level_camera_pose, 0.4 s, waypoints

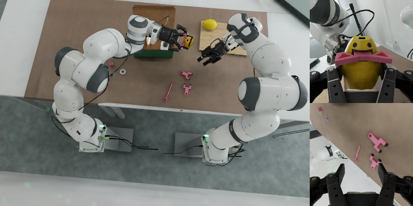R 289 1042 535, -70 63 -32, 68 74 -3, 67. L 192 907 579, 92 0 -39, -36 34 -87, 59. Camera 1182, 1 97 26, 100 -1 0
R572761384430563468568574497067 L548727395592500461464534413059

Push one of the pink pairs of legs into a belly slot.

R571774380462587469576549544067 L548727395592500461464534413019
